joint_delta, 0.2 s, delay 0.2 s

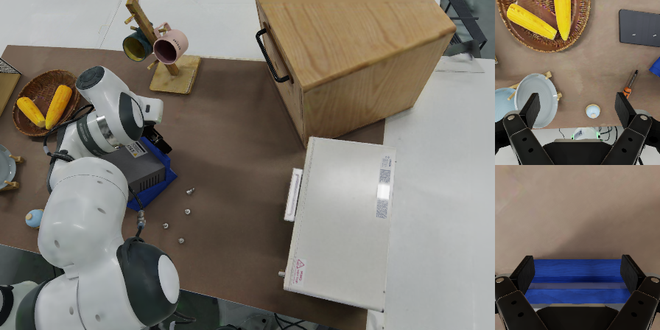R joints 22 24 6 -98 -3 121 65, 577 -64 81, 1 -1 -100, -58 -81 1, 88. L joints -2 1 0 -88 0 90 4, 560 380 351, 2 2 -100, -8 -100 -3, 88. Camera 254 -572 924, 31 24 -92, 20 -96 -18

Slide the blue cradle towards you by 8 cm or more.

R499506502510506497498500
